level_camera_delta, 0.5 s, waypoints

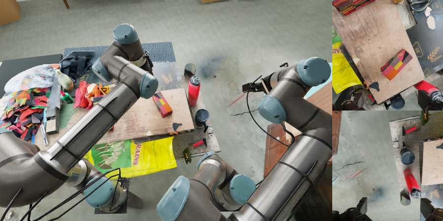R 382 622 461, -1 89 46, -100 -1 0, 88. L -85 678 543, 16 98 12, 28 -16 95, 87. Camera 1046, 0 86 50, 100 0 0

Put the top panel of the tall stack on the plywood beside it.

L590580530494589524500
